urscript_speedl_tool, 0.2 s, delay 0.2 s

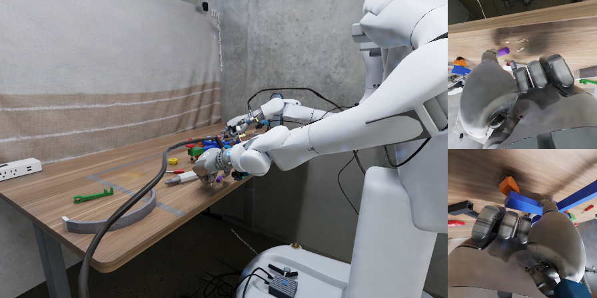R 19 281 1109, -31 89 -33, 73 0 -69, 24, tips -48 -146 233, -46 -178 233, -20 -142 134, 1 -143 131, 21 -149 123. L -22 307 769, 11 87 49, -98 1 21, 34, tips -66 144 219, -67 189 220, -32 149 122, -11 151 120, 9 157 112. Camera 329, 0 27 96, 100 0 0

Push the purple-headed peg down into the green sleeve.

speedl(in_tool([0.000, 0.000, 0.000, 0.00, 0.00, 0.00]), a=5) # right
rq_move(255) # right
set_thumb([0.000, 0.000, 0.000]) # right
set_index([0.000, 0.000, 0.000]) # right
set_middle([0.000, 0.000, 0.000]) # right
set_ring([0.000, 0.000, 0.000]) # right
set_little([0.000, 0.000, 0.000]) # right
speedl(in_tool([0.001, 0.001, 0.025, 0.00, 0.00, 0.00]), a=5) # left
rq_move(168) # left
set_thumb([0.000, 0.000, 0.000]) # left
set_index([0.000, 0.000, 0.000]) # left
set_middle([0.000, 0.000, 0.000]) # left
set_ring([0.000, 0.000, 0.000]) # left
set_little([0.000, 0.000, 0.000]) # left
